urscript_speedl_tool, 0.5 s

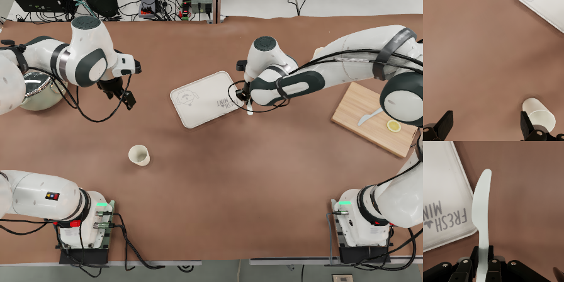R 155 968 567, -2 100 0, 99 2 10, 17. L -352 833 483, -7 99 -10, 85 0 -52, 89. Camera 1040, -1 93 37, 100 1 0

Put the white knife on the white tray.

speedl(in_tool([0.068, -0.253, 0.027, 0.00, -0.01, -0.47]), a=5) # right
rq_move(254) # right
speedl(in_tool([-0.107, 0.179, 0.155, 0.03, -0.08, 0.25]), a=5) # left
rq_move(0) # left
